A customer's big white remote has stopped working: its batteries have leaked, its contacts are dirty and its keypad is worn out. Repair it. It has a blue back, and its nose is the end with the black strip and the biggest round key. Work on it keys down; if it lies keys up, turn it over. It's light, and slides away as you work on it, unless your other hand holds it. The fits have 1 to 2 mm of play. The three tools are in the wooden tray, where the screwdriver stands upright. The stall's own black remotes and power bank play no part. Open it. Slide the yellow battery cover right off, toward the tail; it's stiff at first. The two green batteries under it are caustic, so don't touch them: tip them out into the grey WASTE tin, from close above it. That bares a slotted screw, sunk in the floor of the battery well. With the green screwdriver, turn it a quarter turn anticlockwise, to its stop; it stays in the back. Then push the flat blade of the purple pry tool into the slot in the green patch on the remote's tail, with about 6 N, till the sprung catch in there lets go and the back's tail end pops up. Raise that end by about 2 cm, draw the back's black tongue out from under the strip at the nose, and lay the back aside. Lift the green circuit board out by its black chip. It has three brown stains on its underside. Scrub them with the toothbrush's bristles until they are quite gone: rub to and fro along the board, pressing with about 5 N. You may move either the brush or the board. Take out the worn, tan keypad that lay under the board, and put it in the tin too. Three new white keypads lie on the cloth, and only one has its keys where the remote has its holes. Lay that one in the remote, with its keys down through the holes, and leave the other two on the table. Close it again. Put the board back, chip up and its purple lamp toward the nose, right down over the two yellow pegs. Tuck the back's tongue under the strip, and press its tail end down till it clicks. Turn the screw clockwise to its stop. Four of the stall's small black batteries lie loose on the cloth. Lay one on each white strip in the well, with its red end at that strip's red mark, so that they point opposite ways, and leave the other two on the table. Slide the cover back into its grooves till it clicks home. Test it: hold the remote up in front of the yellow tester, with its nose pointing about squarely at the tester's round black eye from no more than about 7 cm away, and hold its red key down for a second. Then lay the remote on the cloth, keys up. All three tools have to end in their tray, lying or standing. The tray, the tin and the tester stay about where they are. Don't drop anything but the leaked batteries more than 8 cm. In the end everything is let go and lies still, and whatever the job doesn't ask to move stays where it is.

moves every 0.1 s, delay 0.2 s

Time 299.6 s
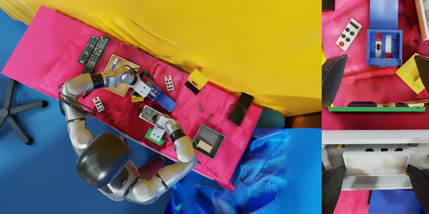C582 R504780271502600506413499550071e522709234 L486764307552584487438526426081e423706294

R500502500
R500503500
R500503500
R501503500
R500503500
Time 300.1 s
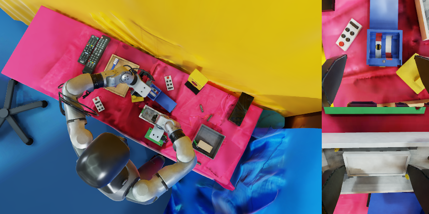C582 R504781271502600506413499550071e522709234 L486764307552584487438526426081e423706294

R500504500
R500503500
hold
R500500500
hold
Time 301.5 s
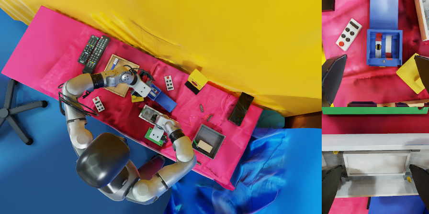C582 R504782271502600506414499550079e522709234 L486764307552584487438526426081e423706294

hold
R501476500
R501454500
R497461500
R493482498
R494497499
R497498501
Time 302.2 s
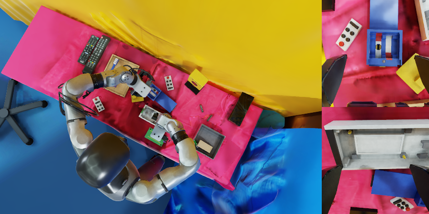C582 R505771271503600507414500551079e524703232 L486764307552584487438526426081e423706294

R498498501
R498498501
R498498501
R498498501
R498498501
R498498501
R498498501
R498498501
R499499501
R499499501
R499499501
R499499501
R499499501
R499499501
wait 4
R499499497499507502460
R498499494498514505460
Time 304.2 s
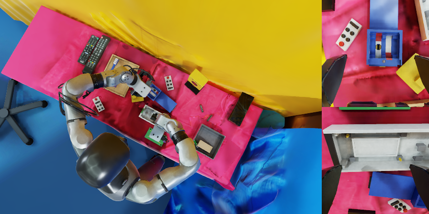C582 R504771271502600506414499550079e524703232 L486764307552584487438526426081e423706294

R496500491498520508466
R496501490497521509485
R496500490497521509494
R496500491497521509500
R496500490498522509500
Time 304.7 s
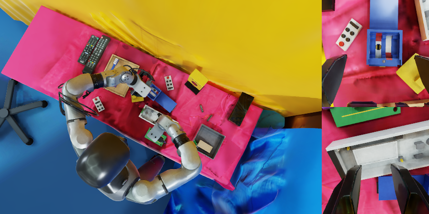C582 R503770268495600503427494568032e526704229 L486764307552584487438526426081e423706294

R495501490498522509500
R495500490497521508500
R494500491497521509500
R495500491498521509500
R496500490498522509500
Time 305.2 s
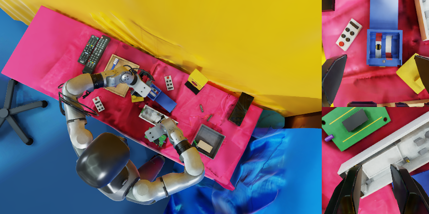C582 R502770264484599503453490588031e529705224 L486764307552584487438526426081e423706294

R495500491498521508500
R495500491498521509500
R495500491498521509500
R496500491498520508500
R496500494498514506500
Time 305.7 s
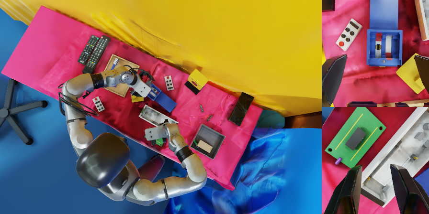C582 R500770259472596507488490599031e531706218 L486764307552584487438526426081e423706294

R497500494498513505500
R497501494498513505500
R498501493498513505500
R497501493499513505500
R498500493499512505500
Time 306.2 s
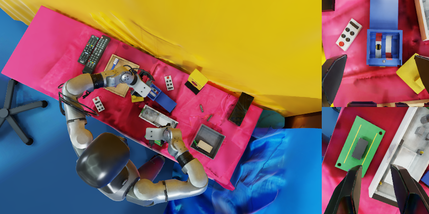C582 R498770257466593510510493599031e531707214 L486764307552584487438526426081e423706294

R497501494499511505500
R498501495499510504500
R498501495499510504500
R499501494498510504500
R498501494498510504500
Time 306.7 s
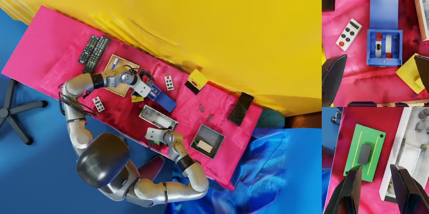C582 R498770255462592515525495597031e532708211 L486764307552584487438526426081e423706294

R498501494498510504500
R498501495499507503500
R498501495499507503500
R498501495499508503500
R498501493498510504500e500506489
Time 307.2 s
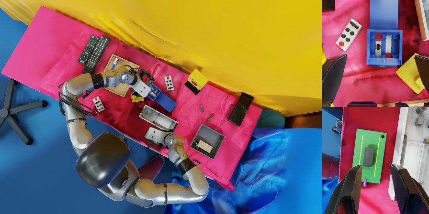C582 R497770253460590518537498593031e532708208 L486764307552584487438526426081e423706294

R498501493498510504500e499506489
R499500496499508503500
R501500498500504501500
R500501498
R500502497
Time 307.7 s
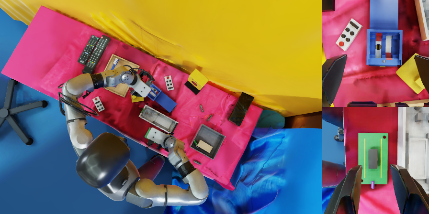C582 R496769252458588521548502588031e532709205 L486764307552584487438526426081e423706294

R500502497
R499502497
R499502497
R499502497
R499502497
R500502497
R500501498
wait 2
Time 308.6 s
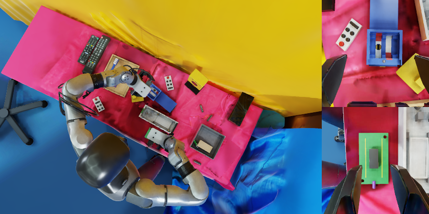C582 R496770252458588522549502587031e532710205 L486764307552584487438526426081e423706294

R499506500
R498510500
R498513500
R498513500
R497512500
R497511500
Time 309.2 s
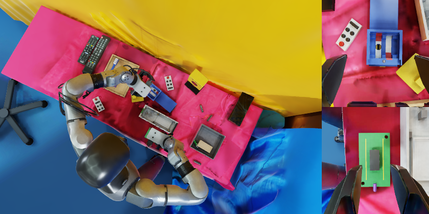C582 R495773252457588522550503587031e532712206 L486764307552584487438526426081e423706294

R498511500
R498510500
R498509500
R498506499
R498506499
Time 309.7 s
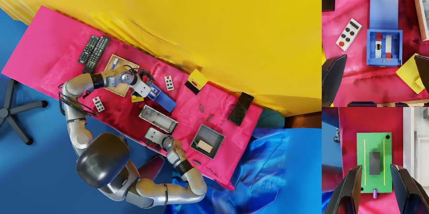C582 R495776252458588522550502587031e531714207 L486764307552584487438526426081e423706294

R498506499
R498507499
R498506499
R499506499
R498506499
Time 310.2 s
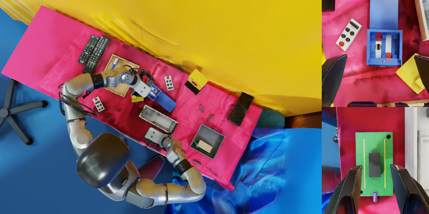C582 R494778252458588522550502587031e531716207 L486764307552584487438526426081e423706294

R498507499
R498507499
R499507499
R498506499
R498505499
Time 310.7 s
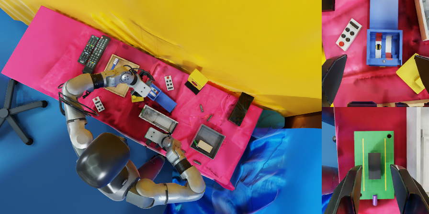C582 R494780252458588522550502587031e530717208 L486764307552584487438526426081e423706294

R498505499
R498505499
R498504498
R498503498
R498502498
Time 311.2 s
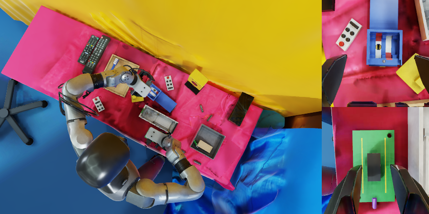C582 R494782253458588522550502587031e530718208 L486764307552584487438526426081e423706294

R499502498
R499502498
R498502498
R499502498
R499502498
R498502498
R498502498
R498502498
R498502498
R498502498
R499501498
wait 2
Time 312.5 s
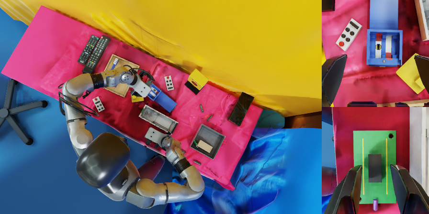C582 R494782252458588522549502587031e530718208 L486764307552584487438526426081e423706294

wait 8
R501500500501501500468
R501500500501501500468
R500500501501500500482
R500500501500500500485
R500500501500500500485
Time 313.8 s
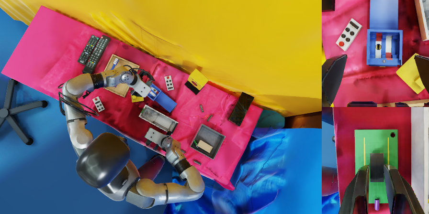C582 R494782252458588522550502587015e530717207 L486764307552584487438526426082e423706294

R499500501500500500485
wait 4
R500487501
R500475501
R502464508
R504462513
R506475516
R507489516
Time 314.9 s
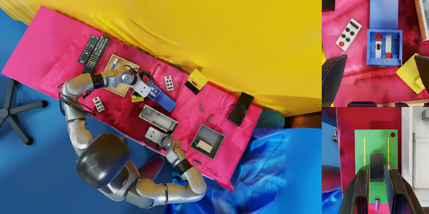C582 R495774254459588522549501587015e531714208 L486764307552584487438526426082e423706294

R508498516
R508499517
R508499516
R507499514
R506499512
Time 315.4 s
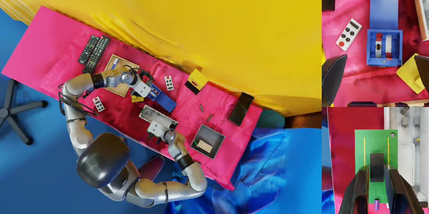C582 R497771259458588522550503587015e531712212 L486764307552584487438526426082e423706294

R506499511
R506499511
R506499511
R505499510
R504499509
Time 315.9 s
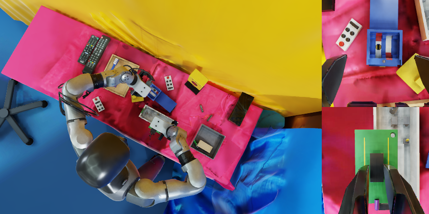C582 R499772263458588522550503586015e530713214 L486764307552584487438526426082e423706294

R504498509
R504498509
R504498508
R503497507
R503497507
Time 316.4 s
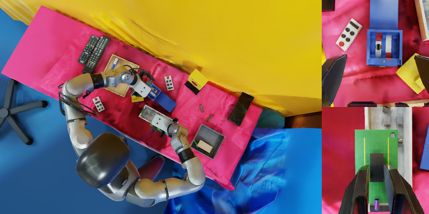C582 R500772266458588522550503586015e530714216 L486764307552584487438526426082e423706294

R503497508
R503498508
R504497508
R504497508
R503497507
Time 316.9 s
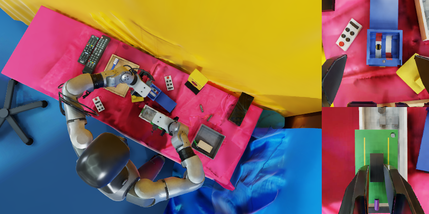C582 R501773268458588521550503586015e529714217 L486764307552584487438526426082e423706294

R503497507
R503497507
R503497507
R502497506
R502496505
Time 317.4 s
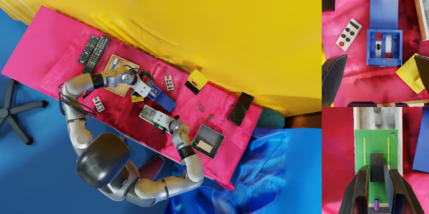C582 R502773269458588521550503586015e529714218 L486764307552584487438526426082e423706294

R501496504
R501496504
R501496503
R501496504
R501496504
R502496503
R502496504
R502496504
R502496503
R501496503
R501496503
R502496504
R502496504
R502496504
R502496503
R502496503
R501496503
R502496503
R502496503
R502496504
R502496503
R502496504
R502496504
R502496504
R502496503
R502497503
R501497503
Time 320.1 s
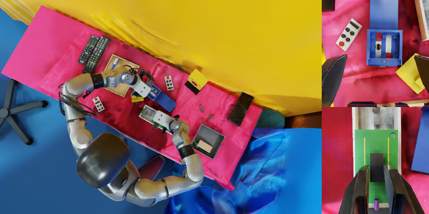C582 R502773270458588522550503587015e529714219 L486764307552584487438526426082e423706294

R501497503
R502497502
R501497502
R501497502
R501497502
R501498502
R501498502
R501498502
R501498502
R501498502
R501498502
R501498501
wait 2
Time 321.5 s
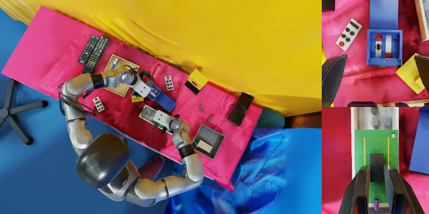C582 R502773270458588522550502587015e529714219 L486764307552584487438526426082e423706294

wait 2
R500501500
R501503499
R501504499500499500490
R501504498
R501506498
R499507497
R500509497
R499508497
R499508497
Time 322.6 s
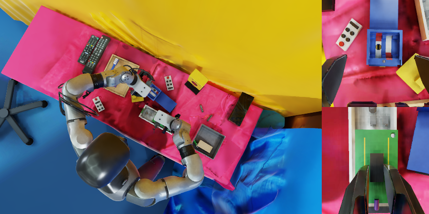C582 R503773271458588523549501587015e529714219 L486764307552584487438526426082e423706294

R498507498
R498508498
R498507498
R499506497
R499506497
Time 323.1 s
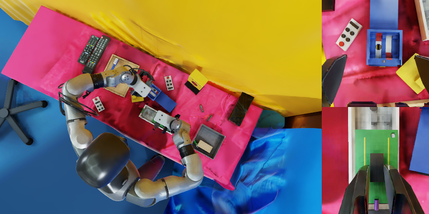C582 R503775271458588523549501587015e529715219 L486764307552584487438526426082e423706294

R499506497
R499506497
R499506497
R498506497
R498506496
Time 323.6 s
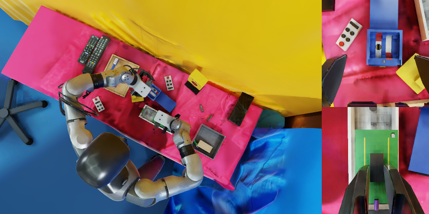C582 R503775271458588523549501587015e529715219 L486764307552584487438526426082e423706294

R499506496
R499506496
R499506496
R499506496
R499505496
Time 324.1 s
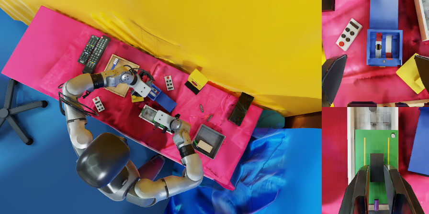C582 R503775271458588523549501587015e529715219 L486764307552584487438526426082e423706294

R499505496
R499506496
R499506496
R499505496
R499506496
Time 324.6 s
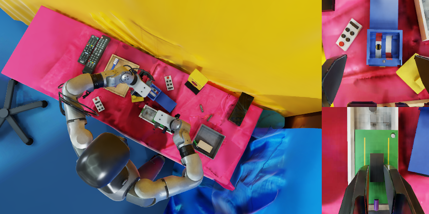C582 R503775271457588523549501587015e529715219 L486764307552584487438526426082e423706294

R499506496
R499506496
R499505496
R499506496
R499506496
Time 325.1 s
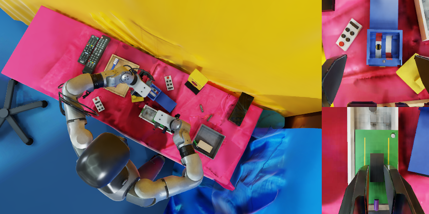C582 R503775271457588523549501587015e529715219 L486764307552584487438526426082e423706294

R499507495
R498508494499500500490
R498509494
R498509493
R498509493
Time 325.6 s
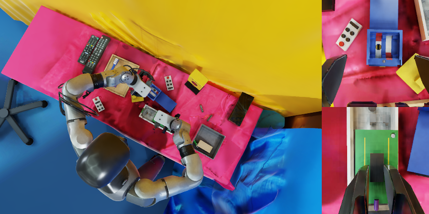C582 R503775271458587524548499587015e529715219 L486764307552584487438526426082e423706294

R498509492497500501490
R497509492497500501490
R497509492497501501490
R497508491496501501490
R497508491496500501490
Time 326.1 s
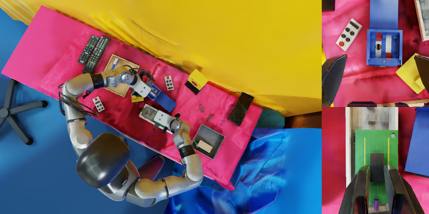C582 R503775272458587526548497587015e529716219 L486764307552584487438526426082e423706294

R497508491496500501490
R498509491496500501490
R497508491496501501490
R497508491496500501490
R497508491496500501490
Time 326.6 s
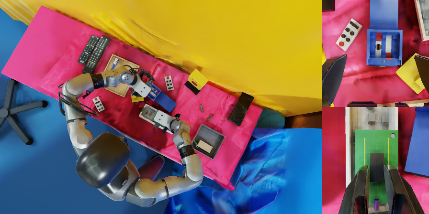C582 R503775272459587526548497587015e529716219 L486764307552584487438526426082e423706294

R498508492496500501490
R498508492496501501490
R497508491496501501490
R498508492496501501490
R498508492496500501490
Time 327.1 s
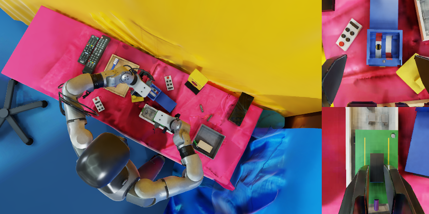C582 R503775272458587526548497588015e529716219 L486764307552584487438526426082e423706294

R498508492496500501490
R498508492496500501490
R497508492496500501490
R497508492497500501490
R497508492497500501490
